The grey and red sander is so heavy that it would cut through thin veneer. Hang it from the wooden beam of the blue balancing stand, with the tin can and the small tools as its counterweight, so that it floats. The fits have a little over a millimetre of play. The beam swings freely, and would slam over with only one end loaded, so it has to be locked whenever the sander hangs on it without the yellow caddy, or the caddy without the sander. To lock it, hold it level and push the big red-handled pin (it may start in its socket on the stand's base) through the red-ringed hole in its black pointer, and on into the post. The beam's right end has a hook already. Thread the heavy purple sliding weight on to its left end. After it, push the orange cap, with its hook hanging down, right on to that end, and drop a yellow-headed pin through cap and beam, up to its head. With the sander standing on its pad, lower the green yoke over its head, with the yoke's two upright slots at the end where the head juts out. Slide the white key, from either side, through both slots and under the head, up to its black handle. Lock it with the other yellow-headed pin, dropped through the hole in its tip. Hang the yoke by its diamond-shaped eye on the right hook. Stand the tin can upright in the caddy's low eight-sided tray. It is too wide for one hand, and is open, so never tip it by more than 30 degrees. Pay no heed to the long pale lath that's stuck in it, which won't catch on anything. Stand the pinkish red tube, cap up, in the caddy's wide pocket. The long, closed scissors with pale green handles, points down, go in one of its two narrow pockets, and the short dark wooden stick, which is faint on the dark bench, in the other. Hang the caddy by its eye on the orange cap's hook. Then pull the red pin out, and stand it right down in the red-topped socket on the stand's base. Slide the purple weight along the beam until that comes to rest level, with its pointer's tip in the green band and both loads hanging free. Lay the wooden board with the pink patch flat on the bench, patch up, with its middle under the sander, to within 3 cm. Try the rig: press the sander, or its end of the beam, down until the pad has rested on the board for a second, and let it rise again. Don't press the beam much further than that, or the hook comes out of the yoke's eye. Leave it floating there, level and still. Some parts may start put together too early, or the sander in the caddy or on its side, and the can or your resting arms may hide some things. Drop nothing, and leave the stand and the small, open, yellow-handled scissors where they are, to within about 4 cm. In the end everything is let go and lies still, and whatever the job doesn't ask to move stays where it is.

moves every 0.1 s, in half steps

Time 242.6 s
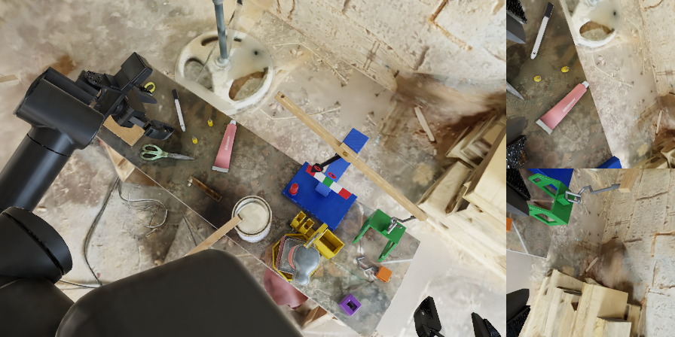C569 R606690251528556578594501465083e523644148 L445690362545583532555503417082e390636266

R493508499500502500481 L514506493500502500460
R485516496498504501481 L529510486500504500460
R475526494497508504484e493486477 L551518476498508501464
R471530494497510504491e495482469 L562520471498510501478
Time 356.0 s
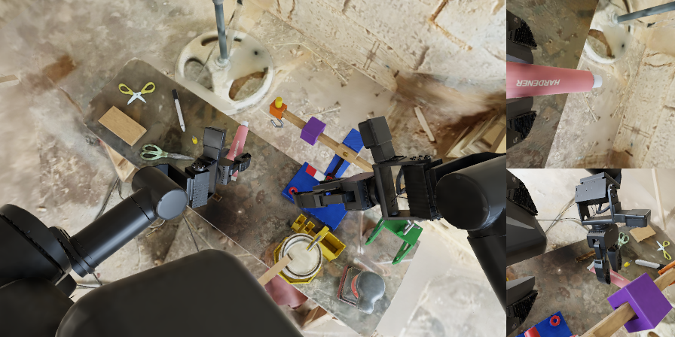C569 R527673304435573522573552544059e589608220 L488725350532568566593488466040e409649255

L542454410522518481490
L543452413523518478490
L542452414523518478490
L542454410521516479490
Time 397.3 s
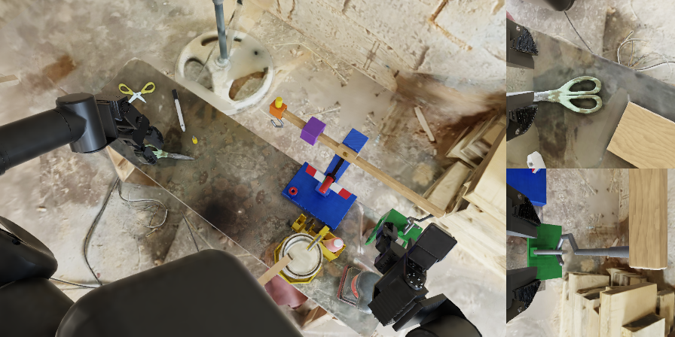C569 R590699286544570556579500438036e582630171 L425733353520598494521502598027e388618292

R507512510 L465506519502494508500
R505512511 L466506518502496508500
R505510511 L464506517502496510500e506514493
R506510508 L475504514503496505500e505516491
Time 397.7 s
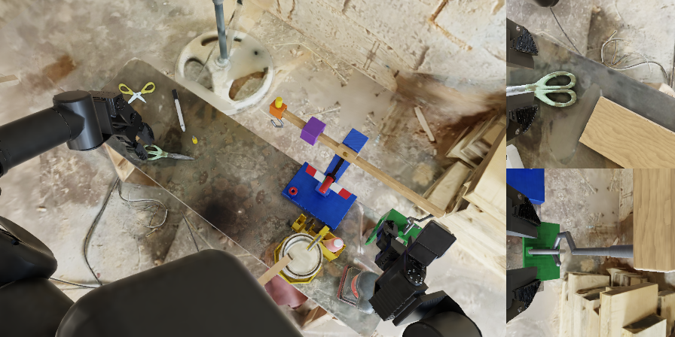C569 R592701287544570556579500438036e582631172 L418734356513599496518501598027e389619292

R504508509 L483504510502494504500
R503506505 L484504508
R503504505 L490502507501498502500
R503506507 L492502506
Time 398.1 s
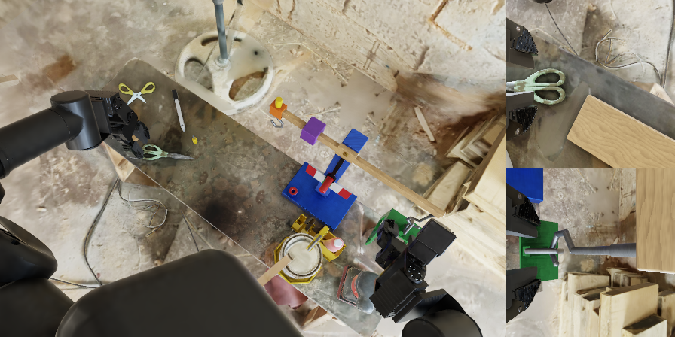C569 R592702288544570556579500438036e582632173 L414735357512599497516501599027e389620292

R503506507 L494502505501498502500
R503506505 L494502505
R503504505 L496502506501498502500
R501504506 L494502507
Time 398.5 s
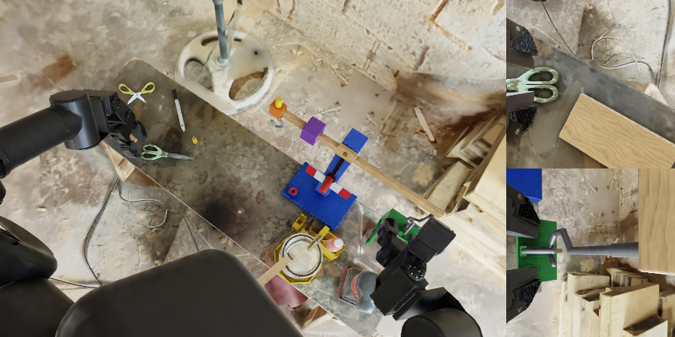C569 R593703289544570556579500438036e581632174 L412735358510599498515501599027e389620292

R502504508 L496502506501500502500
R500504504
L504500500
L504500498
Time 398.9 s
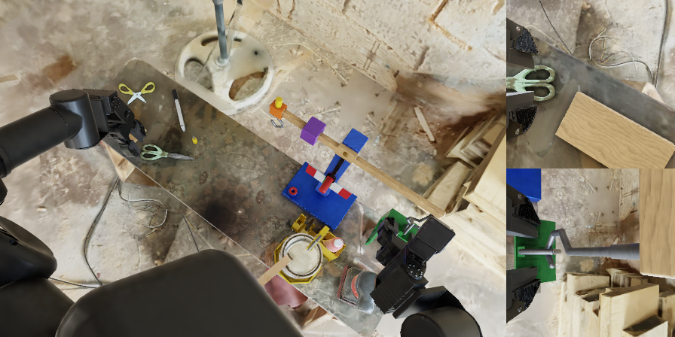C569 R593704290544570556579500438036e581632175 L411735359509600498515501599027e390620292

L504500500
L504500500
L504500500
L504500500
L504500500
L504500500
L504500500
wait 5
R500500500499500503494 L500500500500500500540
R500500500499500503494 L500500500500500500540
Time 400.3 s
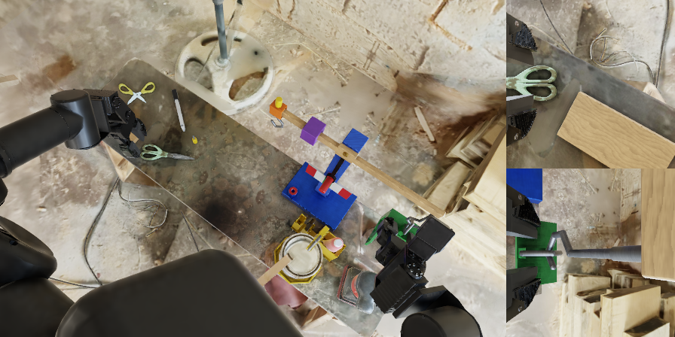C569 R593704290543571556579501438035e581632175 L412735359509600498515501599035e390621292

R503498501500500500489 L500500500500500500534
R503498501500500500489 L500500500500500500516
R502498499500500500489 L500500500500500500506
R502500499500500500489
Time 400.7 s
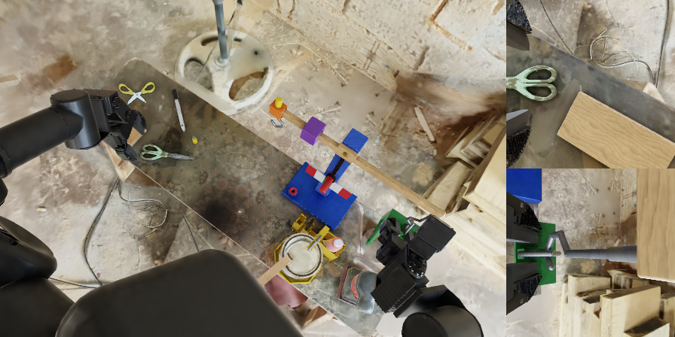C569 R593704290543571556579501439023e581632175 L412735359509600498515501599069e390621292

R502500499500500500489
R502500499500500500489
R502500499500500500491
R504500498499500498493
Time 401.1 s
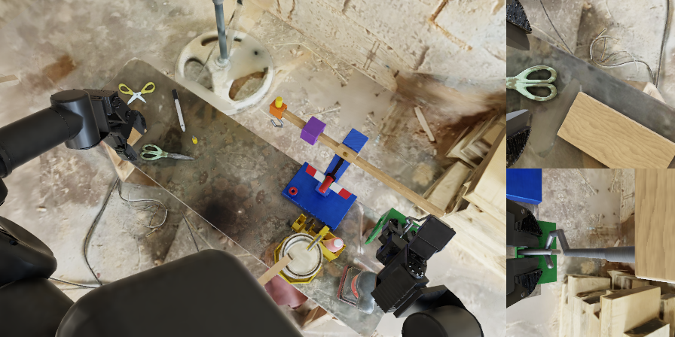C569 R593704290543571556579501439012e581632175 L412735359509600498515501599069e390621292

R504500498499502498493
R501500497500502500495
R499500498500500500495
R497500499500500500504 L504516500
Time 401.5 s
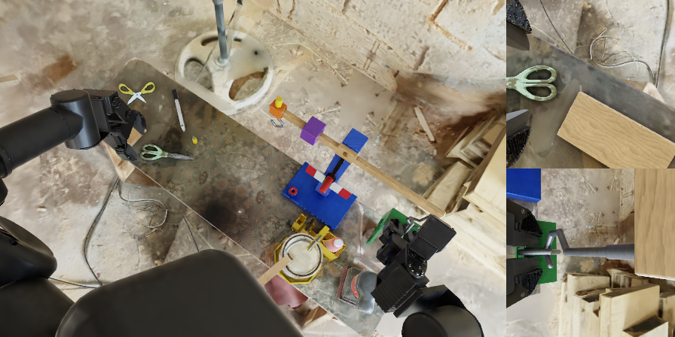C569 R593704290544570556579500438012e581632175 L412736359509600498515501599069e391621292

L510534502
L511540499
L507532501
L502526504
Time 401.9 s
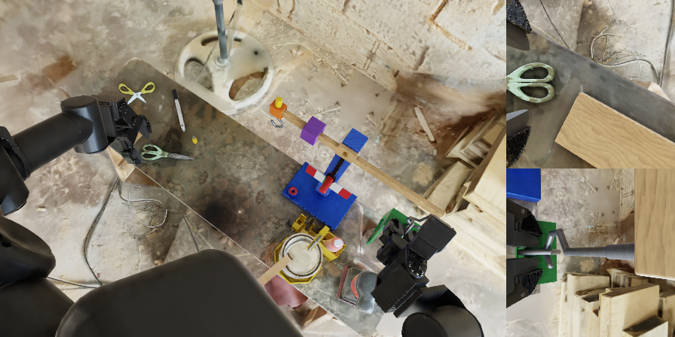C569 R593704290544570556579500438012e581632175 L414743359509600498515501599069e396626293

L502522504
L501514502
L501510502e512516492
L498510501e512516492
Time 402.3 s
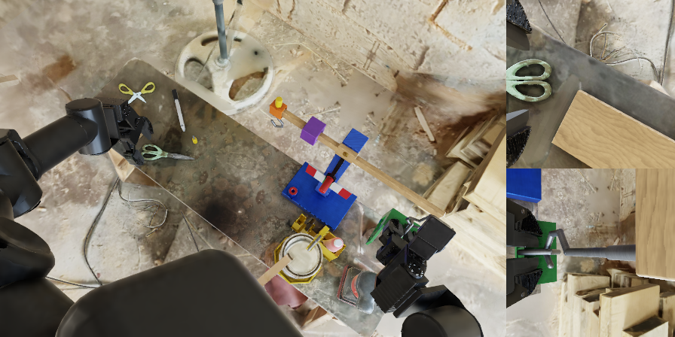C569 R593704290544570556579500438012e581632175 L414745360509600498516501599069e399628293

L499512498
L495512498
L499510503
L500512500
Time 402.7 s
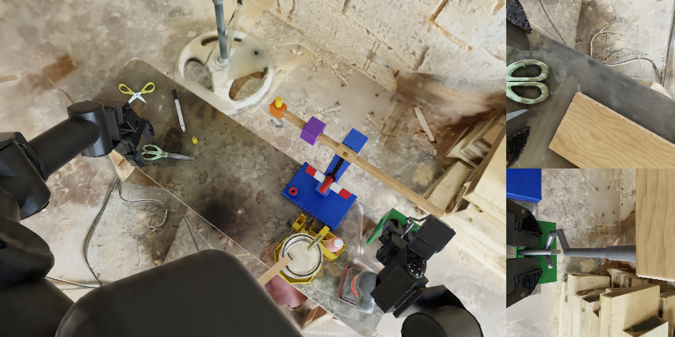C569 R593704290544571556579500438012e581632175 L414747359509600498515501599069e401630293

L500508500
L498504501
hold
hold
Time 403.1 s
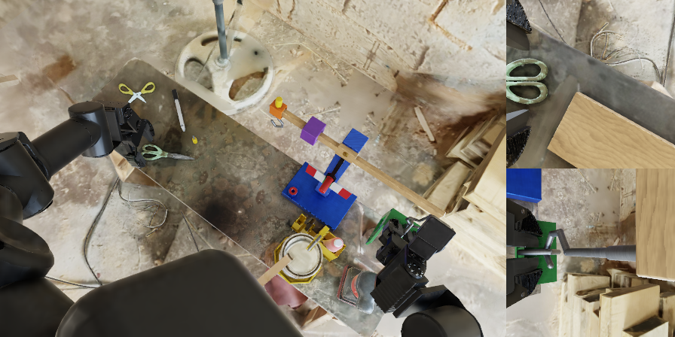C569 R593704290544571556579500438012e581632175 L414748359509600498515501599069e403630294

hold
hold
R502496499 L500500500502500499494
R503492501 L500500500502500499494
R504490500 L497500499500500500489
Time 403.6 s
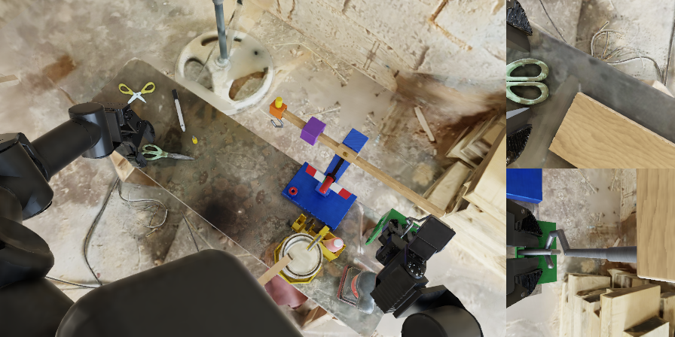C569 R593703290543571556579500438012e581632175 L415749359510600498515500599065e402630293

R505488502 L496498500500498500489
R509486500 L496498502500498500489
R509486500 L496498502500500500489
R511486499 L496500502500500500489
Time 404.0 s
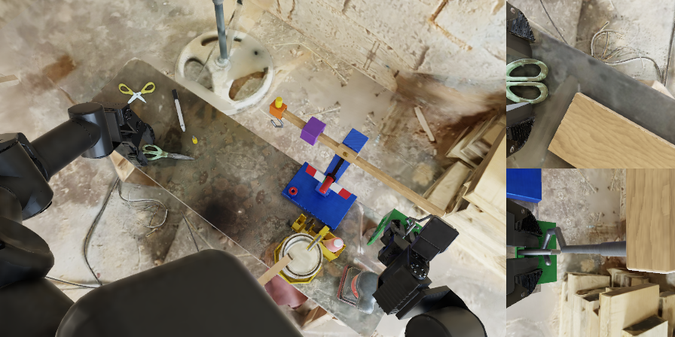C569 R593702289543571556579500438012e582631174 L414749359510600499515500599051e402630293

R509486500 L498500501500500500489
R511486499 L498500501500500500489
R513488499 L499500498500500500489
R512488497 L499500498500500500494
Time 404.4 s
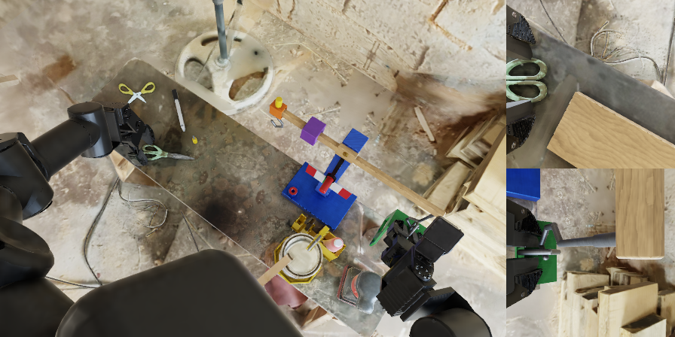C569 R595700289544571556579500438012e583630173 L414748359510600499515500599048e402630294

R510488498 L499500498500500500494
R500500500 L500500500500500500494
R500500500 L500500500500500500504
hold
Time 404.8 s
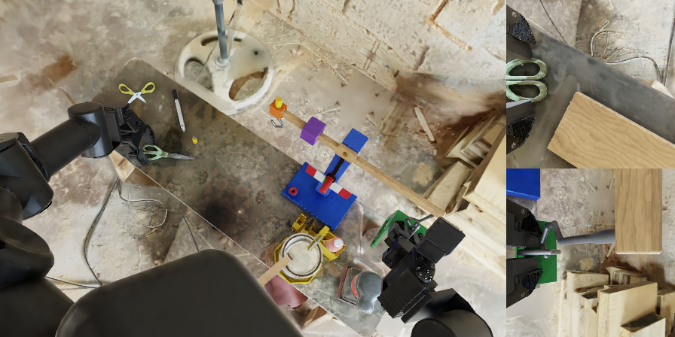C569 R595700288544571556579500438012e583630173 L414748359510600499515500599048e402630293

R503496501
R503496501
R509492500500500500490 L500486500500500500490
R513488499 L500470500
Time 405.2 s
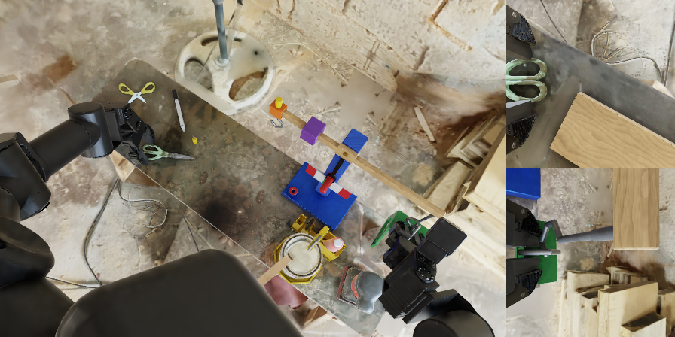C569 R595700288543571555579500438012e584629173 L415747359510600499515500599048e401630293

R517488499 L498458501
R516490497 L497456499500502500490
R515494495 L510462493500512496490
R516496492 L517468490499518494490
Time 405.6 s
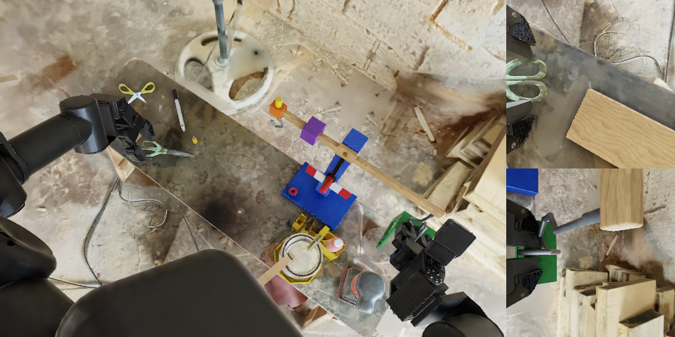C569 R598698287543571556579500438012e585628172 L416740359511599499518499598048e394626291

R515496491 L525474484498524492490
R514496491 L528476485500524491490
R509496496 L522480485498520492490
R509498496 L517484490499516494490
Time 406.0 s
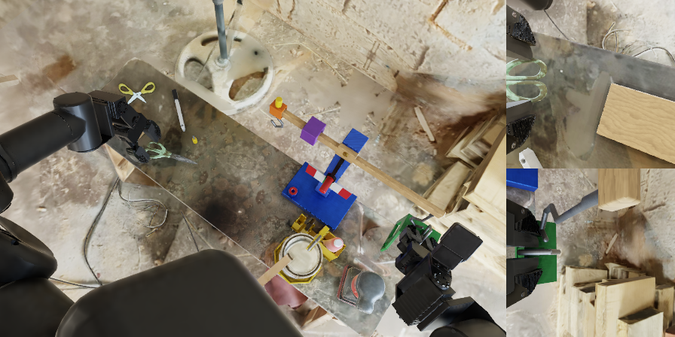C569 R600698285543571556579500438012e586626170 L422735356517598495535498594048e391622291

R509498496 L514486491500514496490
R507498497 L514488491500512496490e491482509
R505498497 L510490493500510496490e493484510
R504498498 L507492497499508498490
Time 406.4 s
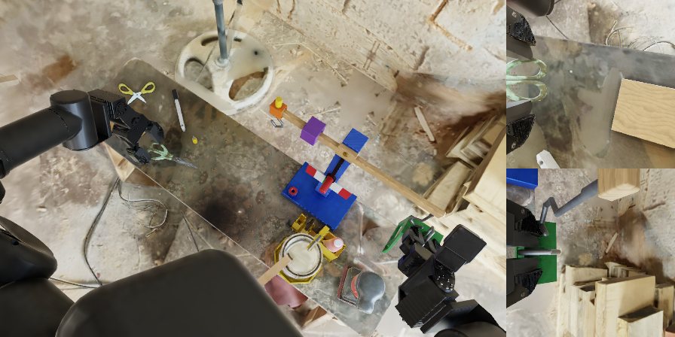C569 R601698284544571556579500438012e586626169 L424733354520598494542497591048e389620292

R504498500 L508494498499506498490
R504498500 L508492498499506498490
R507498497 L505492497502506499490
R509498496 L504492500502506499490
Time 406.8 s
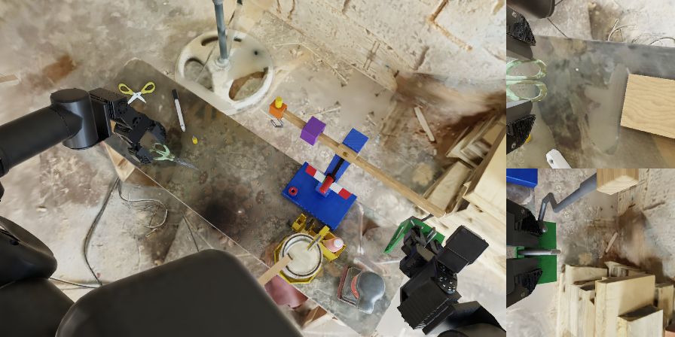C569 R602698284543571556579500438012e586625169 L426732354521598493545497589048e389620292

R507498497 L504494498
R504498498
hold
hold
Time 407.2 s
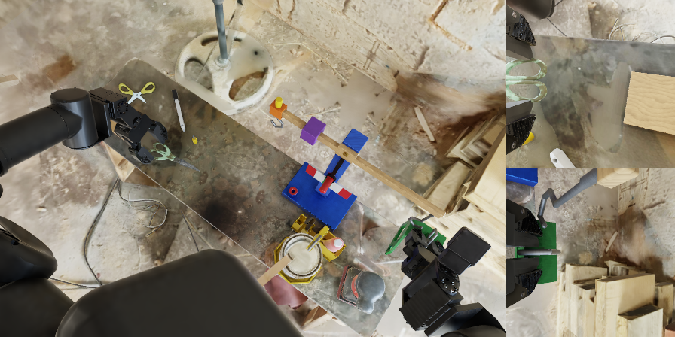C569 R603698283544571556579500438012e587624168 L427732354521598493547496588048e389619292

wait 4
R490492487 L508496494500508496490
R479484474502498499490 L517492490501514493490
R464476461502494499490 L525488486505518491490
R458472453500492500490 L531486481507522490490
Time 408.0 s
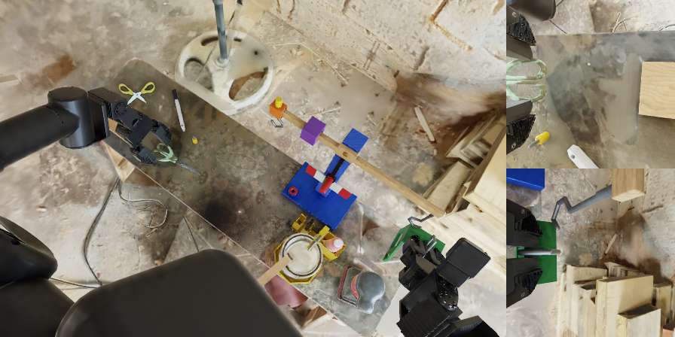C569 R599695279543570557580500440012e587622163 L430730352525597493553493584048e388618293

R456472454500494500490 L532486478505522491490
R452480454502490499490 L529486477505522491490
R444490451504486500490 L534484478504522489490e494472516
R441498446504484500490 L536484477504524489490e496472520
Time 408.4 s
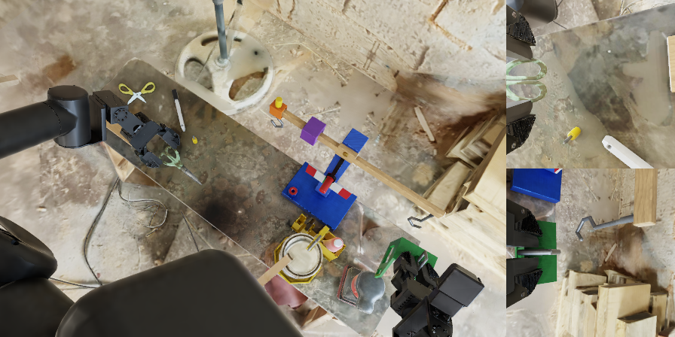C569 R589690268539568562584501446012e589613154 L438726347531595491567485573048e386613294

R459502464501490502490 L523490487504516494490
R460518470502488499490 L525488486503516492490
R452528469505480497490e486492471 L535484479506522489490
R447538458503480501490 L536482483506522489490e501478517
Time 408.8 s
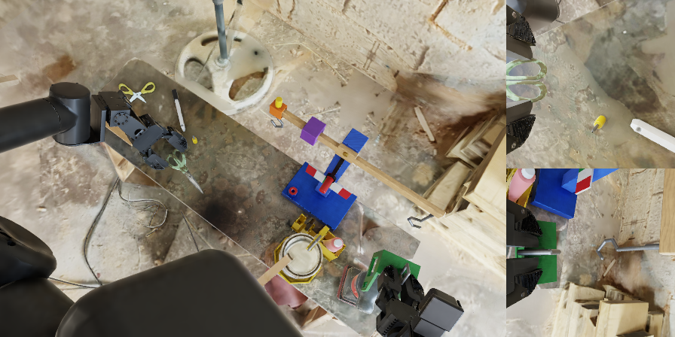C569 R580693262531565569590502457012e588609149 L444723344537593490574478563048e386611296

R463530469502486499490 L542480476507528486490e506476522
R474524477502488499490 L549474473508534485490
R483518483500494500490 L556472469508536483490
R498508490 L557472471508536483490
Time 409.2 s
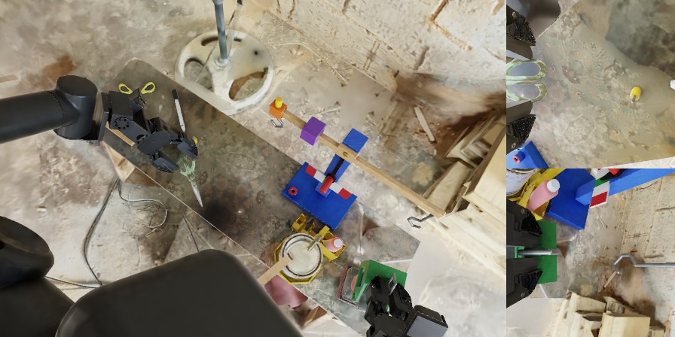C569 R576696259527564572593502463012e587608146 L454718338543589485584466542048e387608299

L559472470509534481490
L559472470509534481490e516496519
L561472469509534481490e518494520
L562470471511536482490
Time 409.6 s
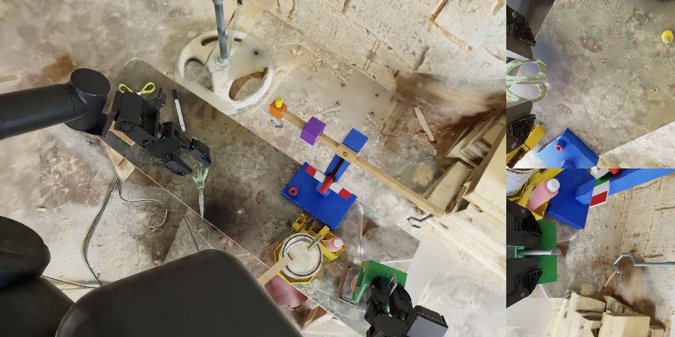C569 R576696259527564572593502463012e587608146 L465713332550584479586453519048e390608302

L563472470513532481490
L570472465514530478490
L545480479509520487490
L546480481511518486490
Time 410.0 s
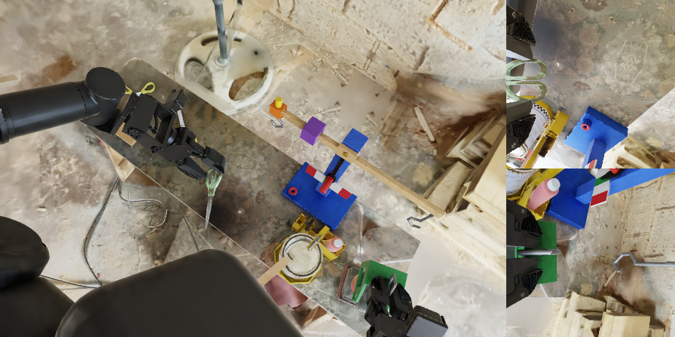C569 R576696259527564571593502463012e587608146 L476709326556580476582443499048e392609303

L557478476516520482490
L548480475510516484490
L545484474510518484490
L555480472513522481490
